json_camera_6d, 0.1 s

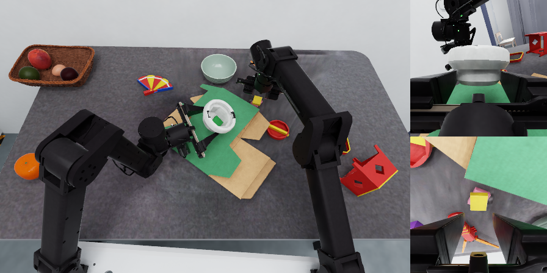R 192 -147 865, 7 20 98, -96 -26 12, 41. L 26 -47 708, 91 -38 19, 41 90 -15, 72. Camera 717, 3 -53 -85
{"right": {"position": [0.192, -0.147, 0.865], "rotation": [-0.281, 0.944, -0.173, -0.957, -0.263, 0.124], "gripper": 0.041}, "left": {"position": [0.026, -0.047, 0.708], "rotation": [0.114, -0.217, -0.969, 0.408, 0.900, -0.154], "gripper": 0.072}}

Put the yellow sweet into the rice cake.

{"right": {"position": [0.192, -0.150, 0.868], "rotation": [-0.285, 0.945, -0.158, -0.955, -0.267, 0.125], "gripper": 0.041}, "left": {"position": [0.026, -0.047, 0.707], "rotation": [0.112, -0.216, -0.970, 0.408, 0.900, -0.153], "gripper": 0.031}}
